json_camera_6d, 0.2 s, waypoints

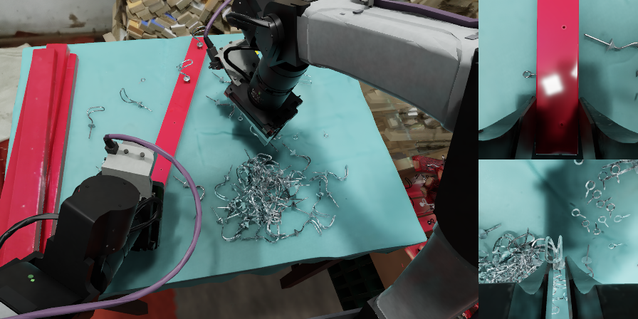R 45 -42 579, -21 32 93, 71 -60 36, 12. L -152 77 539, 10 -40 91, 98 20 -2, 39. Camera 549, 7 -45 -89
{"right": {"position": [0.045, -0.042, 0.579], "rotation": [-0.670, -0.735, 0.103, 0.713, -0.599, 0.364], "gripper": 0.012}, "left": {"position": [-0.152, 0.077, 0.539], "rotation": [0.172, -0.895, -0.412, 0.980, 0.196, -0.017], "gripper": 0.039}}

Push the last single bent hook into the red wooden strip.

{"right": {"position": [0.030, -0.070, 0.553], "rotation": [-0.560, -0.817, -0.134, 0.739, -0.566, 0.366], "gripper": 0.000}, "left": {"position": [-0.152, 0.077, 0.539], "rotation": [0.172, -0.895, -0.412, 0.980, 0.196, -0.017], "gripper": 0.034}}
